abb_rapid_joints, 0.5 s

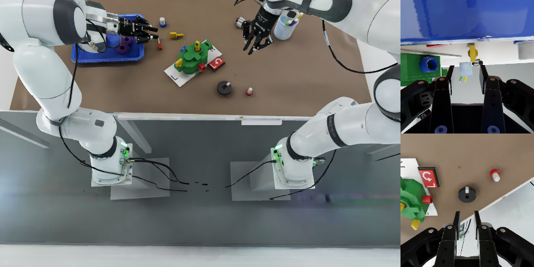R joints 38 -21 -16 -138 19 108 65, 327 -176 195, -29 30 -91, -74 -67 1, 23. L joints -14 13 10 -134 -83 113 -32, 512 217 57, 13 -90 -42, 99 12 6, 36. Camera -281 14 1001, 31 -1 -95, 1 -100 1
T_ROB_R: MoveAbsJ [38.0,-21.4,-15.6,-137.6,18.7,108.2,65.5], vmax, fine, tool0;
T_ROB_R: g_MoveTo 23.3;
T_ROB_L: MoveAbsJ [-13.6,13.0,10.3,-133.7,-82.9,112.6,-32.4], vmax, fine, tool0;
T_ROB_L: g_MoveTo 36.0;

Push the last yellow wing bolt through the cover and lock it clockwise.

T_ROB_R: g_MoveTo 23.5;
T_ROB_L: MoveAbsJ [-15.2,14.1,8.5,-134.1,-89.2,116.6,-34.0], vmax, fine, tool0;
T_ROB_L: g_MoveTo 35.7;
